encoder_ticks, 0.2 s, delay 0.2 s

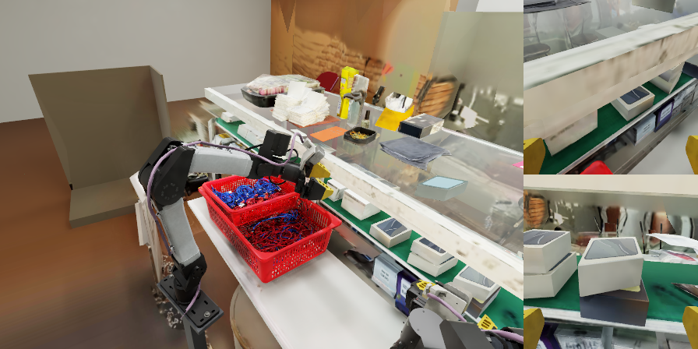R joints 36 88 10 82 46 -7, 320 -223 51, 98 -17 5, -17 -98 6, 93. L joints -5 83 60 2 45 15, 399 154 152, 59 -77 -25, -79 -61 1, 93. Camera -244 -212 579, 62 61 -49, 70 -72 0
2462,3045,2164,2983,2572,1970,93,1986,2988,2726,2068,2561,2213,93

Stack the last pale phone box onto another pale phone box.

2464,3043,2166,3008,2573,1972,93,1986,2988,2726,2068,2561,2213,94
